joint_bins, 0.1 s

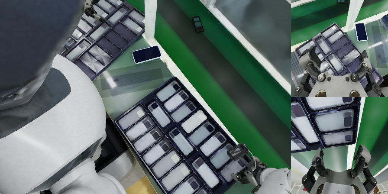R joints 27 -34 -56 -64 -61 -56 -5, 454 -494 113, 7 10 -99, 100 -7 7, 105. L joints 102 -69 -137 -112 33 -49 -66, 352 454 198, 75 -30 -59, -37 -93 0, 121. Camera 157 -210 889, 16 25 -96, 83 -56 0

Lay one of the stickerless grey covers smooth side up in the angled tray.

133 123 115 127 136 134 126 219 128 128 128 128 128 128 128 255
